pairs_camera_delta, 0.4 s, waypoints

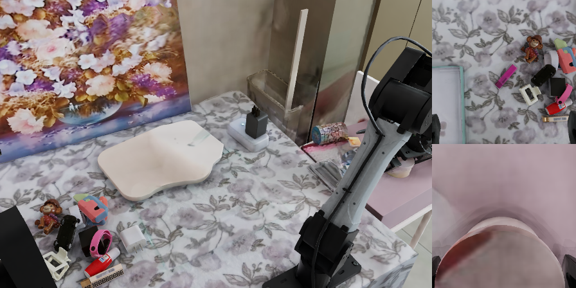R 470 50 1016, -9 60 79, 95 -20 26, 91. L -389 31 584, -23 42 88, 88 -29 37, 98. Camera 706, 0 -77 -64

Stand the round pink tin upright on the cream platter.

R: position x=+0 y=+0 z=+0 grip=-41 | L: position x=+0 y=+0 z=+0
